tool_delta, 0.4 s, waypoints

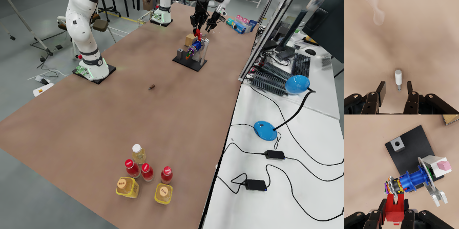R 197 464 1019, -3 100 -6, 84 5 53, 31. L 416 711 1574, -38 91 -18, 42 0 -91, 39. Camera 767, 5 83 56, 100 -6 0

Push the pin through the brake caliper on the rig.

R538546480493495464470 L500500500501500500499
